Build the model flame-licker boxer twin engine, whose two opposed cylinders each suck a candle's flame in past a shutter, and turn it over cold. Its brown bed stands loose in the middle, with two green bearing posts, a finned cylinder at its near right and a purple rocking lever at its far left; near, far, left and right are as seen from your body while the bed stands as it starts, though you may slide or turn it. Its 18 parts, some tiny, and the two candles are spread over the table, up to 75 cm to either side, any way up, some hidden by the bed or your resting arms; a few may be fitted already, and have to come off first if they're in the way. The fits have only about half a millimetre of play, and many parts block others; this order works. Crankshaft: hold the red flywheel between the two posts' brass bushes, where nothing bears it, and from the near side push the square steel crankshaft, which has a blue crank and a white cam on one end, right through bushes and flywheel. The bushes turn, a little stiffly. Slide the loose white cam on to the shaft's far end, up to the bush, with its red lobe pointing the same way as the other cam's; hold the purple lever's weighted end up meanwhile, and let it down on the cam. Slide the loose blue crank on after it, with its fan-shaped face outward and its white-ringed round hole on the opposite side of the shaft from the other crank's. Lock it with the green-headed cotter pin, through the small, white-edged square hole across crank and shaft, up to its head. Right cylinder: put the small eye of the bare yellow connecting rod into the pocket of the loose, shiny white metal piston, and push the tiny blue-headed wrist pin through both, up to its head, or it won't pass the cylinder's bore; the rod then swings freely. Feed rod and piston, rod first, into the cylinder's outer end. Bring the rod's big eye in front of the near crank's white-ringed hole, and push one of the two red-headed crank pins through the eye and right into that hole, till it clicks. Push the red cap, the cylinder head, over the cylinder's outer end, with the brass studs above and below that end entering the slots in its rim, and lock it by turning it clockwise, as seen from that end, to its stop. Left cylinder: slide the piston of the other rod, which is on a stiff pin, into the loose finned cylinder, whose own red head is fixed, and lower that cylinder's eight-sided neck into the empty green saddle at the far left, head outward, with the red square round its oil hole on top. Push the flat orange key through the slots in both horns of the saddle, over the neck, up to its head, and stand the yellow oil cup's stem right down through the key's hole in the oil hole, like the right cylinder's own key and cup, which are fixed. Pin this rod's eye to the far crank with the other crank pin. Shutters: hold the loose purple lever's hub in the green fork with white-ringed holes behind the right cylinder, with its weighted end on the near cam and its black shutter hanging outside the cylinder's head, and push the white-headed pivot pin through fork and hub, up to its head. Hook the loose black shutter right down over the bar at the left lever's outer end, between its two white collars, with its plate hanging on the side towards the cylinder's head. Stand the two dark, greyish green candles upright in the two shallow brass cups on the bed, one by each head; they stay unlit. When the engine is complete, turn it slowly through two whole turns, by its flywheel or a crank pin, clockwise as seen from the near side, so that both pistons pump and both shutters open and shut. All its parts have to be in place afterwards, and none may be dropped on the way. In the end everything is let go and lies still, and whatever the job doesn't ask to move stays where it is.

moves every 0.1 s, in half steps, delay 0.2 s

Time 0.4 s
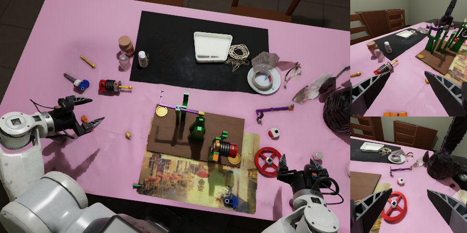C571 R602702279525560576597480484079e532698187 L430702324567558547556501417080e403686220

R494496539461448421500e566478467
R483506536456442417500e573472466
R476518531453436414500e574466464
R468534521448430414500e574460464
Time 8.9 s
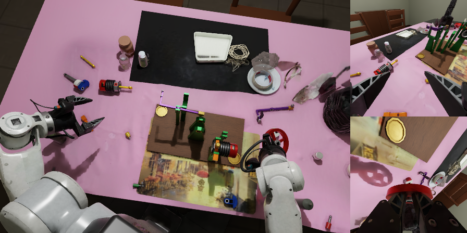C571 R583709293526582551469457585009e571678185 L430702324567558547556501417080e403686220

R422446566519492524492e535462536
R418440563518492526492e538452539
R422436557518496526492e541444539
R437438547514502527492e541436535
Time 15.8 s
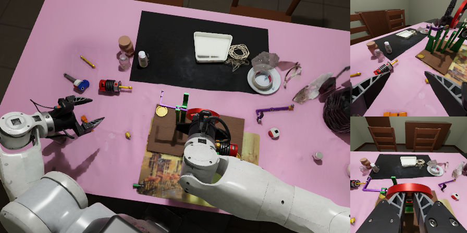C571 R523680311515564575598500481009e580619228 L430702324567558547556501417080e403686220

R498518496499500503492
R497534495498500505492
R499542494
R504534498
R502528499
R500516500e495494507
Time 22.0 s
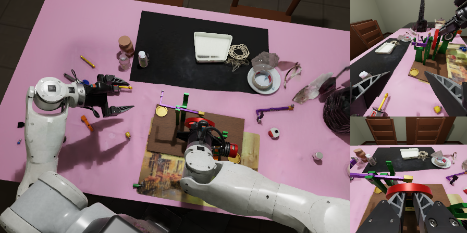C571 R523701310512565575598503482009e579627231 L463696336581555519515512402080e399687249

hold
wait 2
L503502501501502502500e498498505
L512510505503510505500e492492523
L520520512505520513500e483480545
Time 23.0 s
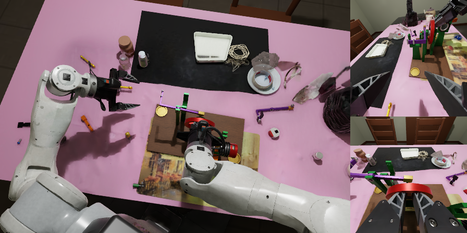C571 R523701310512565575598503482009e579627231 L467701339577563509497518402080e395681261

L433564544510532545500e467414578
L395560550508526550500e466404570
L359548558506518551500e469398557
L330530560506512551500e471396544
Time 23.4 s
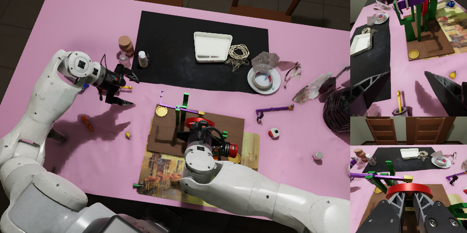C571 R523701310512565575598503482009e579627231 L458714347556583498468519407080e388666277

L314508555505506549500e475400529
L315490543503500544500e479410516
L332478534503496537500e483426507
L369476521502496526500e487444500
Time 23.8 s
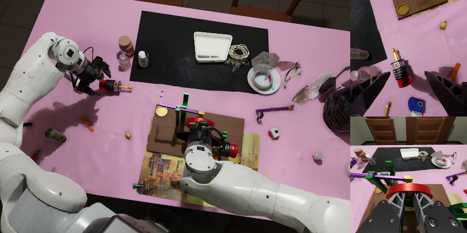C571 R523701310512565575598503482009e579627231 L424719358523597498455509411080e382647285

L420482511501498515500e493468499
L468492503501498506500e497488499
L494498501
hold
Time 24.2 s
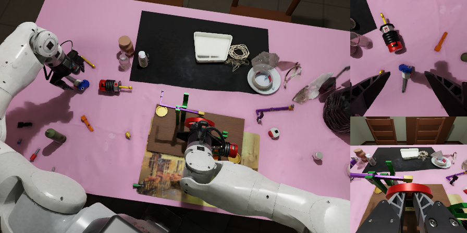C571 R523701310512565575598503482009e579627231 L401715362507600500455503411080e380636286

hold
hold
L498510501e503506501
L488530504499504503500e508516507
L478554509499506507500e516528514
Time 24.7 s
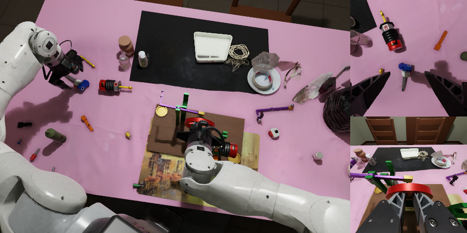C571 R523701310512565575598503482009e579627231 L400715362507600500455503411080e380637286

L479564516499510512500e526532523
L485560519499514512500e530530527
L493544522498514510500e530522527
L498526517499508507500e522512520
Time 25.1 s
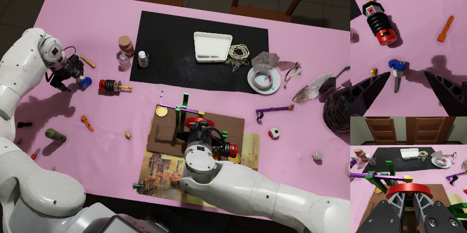C571 R523701310512565575598503482009e579627231 L396727364499600499448498414080e383642289

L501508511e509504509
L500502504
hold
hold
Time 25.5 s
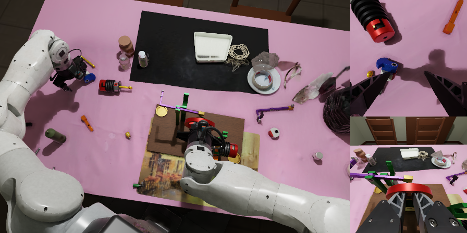C571 R523701310512565575598503482009e579627231 L395730366495600498445496416080e387644292

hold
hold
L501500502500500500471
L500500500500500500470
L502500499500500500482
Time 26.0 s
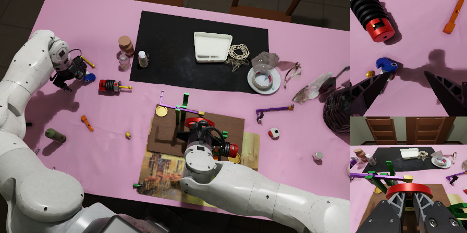C571 R523701310512565575598503482009e579627231 L395730367496600499445496416069e387644292

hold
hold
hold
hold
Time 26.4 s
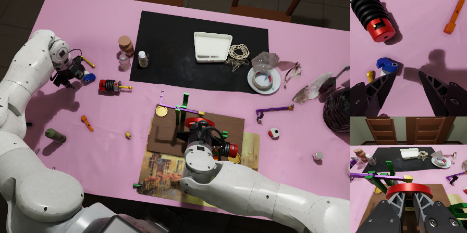C571 R523701310512565575598503482009e579627231 L396730367496600499445496416051e388645292

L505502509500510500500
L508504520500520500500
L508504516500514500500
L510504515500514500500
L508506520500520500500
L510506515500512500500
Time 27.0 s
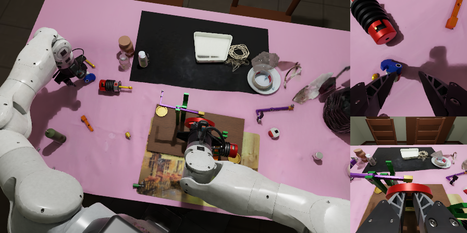C571 R523701310512565575598503482009e579627231 L397731370495600499435496424051e390646294

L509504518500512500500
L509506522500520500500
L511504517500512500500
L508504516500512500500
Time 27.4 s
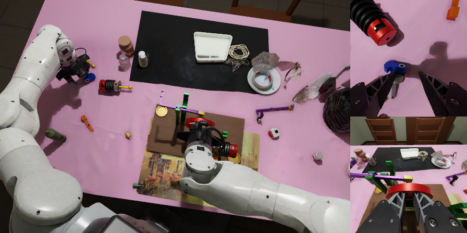C571 R523701310512565575598503482009e579627231 L399732374495600500426496433051e394648296

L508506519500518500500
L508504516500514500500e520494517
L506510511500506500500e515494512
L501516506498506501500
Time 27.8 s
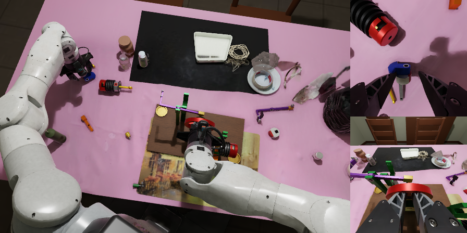C571 R523701310512565575598503482009e579627231 L401733377495600501420497440051e398649299

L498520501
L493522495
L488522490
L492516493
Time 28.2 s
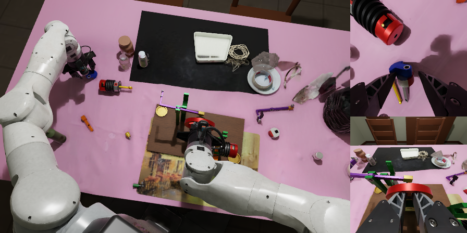C571 R523701310512565575598503482009e579627231 L402734379497600501418498443051e401649301

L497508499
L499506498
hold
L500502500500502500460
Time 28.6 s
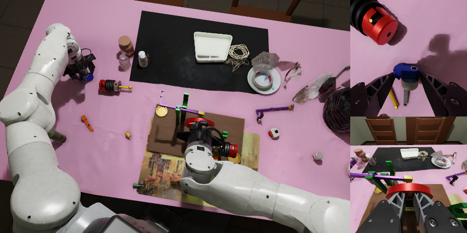C571 R523701310512565575598503482009e579627231 L401737378495600500418496443051e402650301

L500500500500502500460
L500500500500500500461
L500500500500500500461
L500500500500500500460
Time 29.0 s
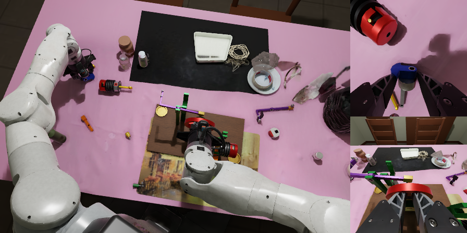C571 R523701310512565575598503482009e579627231 L401737378495600500418496443040e402650301

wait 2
L500492500
L500486500
L498476501
L498470501
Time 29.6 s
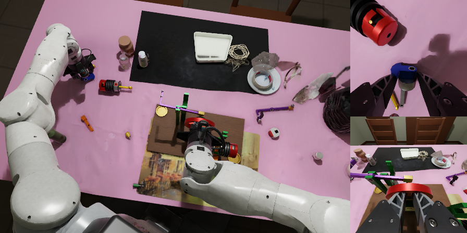C571 R523701310512565575598503482009e579627231 L401737378495600500418496443040e402650301

L499468503
L501480502
L502490504
hold
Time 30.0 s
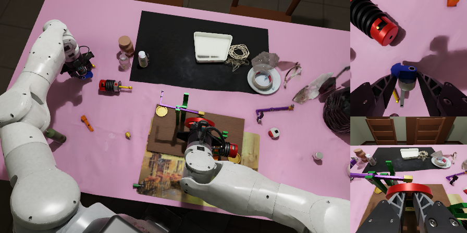C571 R523701310512565575598503482009e579627231 L401732378495600500418496443040e399648300

hold
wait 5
L508494494
L514486488
L518482486500504500490
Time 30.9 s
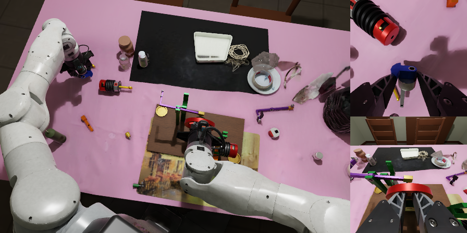C571 R523701310512565575598503482009e579627231 L402731378495600500418496443040e398647300

L518482486
L518482486497502499490
L517480484
L518480486499502498490
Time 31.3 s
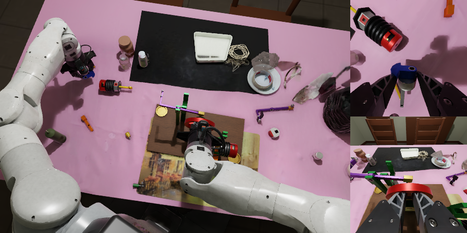C571 R523701310512565575598503482009e579627231 L405727375496600499417496444040e395646298

L513486491
L513490486496504497490e490480498
L516488483495508496490e490478498
L517484484495508496490
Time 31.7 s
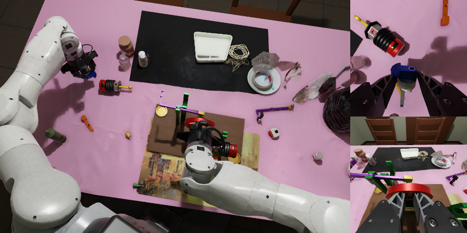C571 R523701310512565575598503482009e579627231 L408724373497600498417496445040e393644297

L520486483495508494490
L519488481495508494490
L518488482495508496490
L517488484495508496490
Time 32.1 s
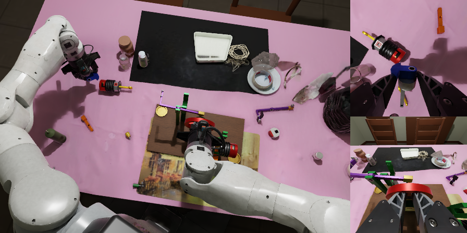C571 R523701310512565575598503482009e579627231 L412721368501600494413498450040e392641297

L518488484495508496490
L518488482496506493490e492482497
L521490480496506493490e492480497
L517490480495506496490
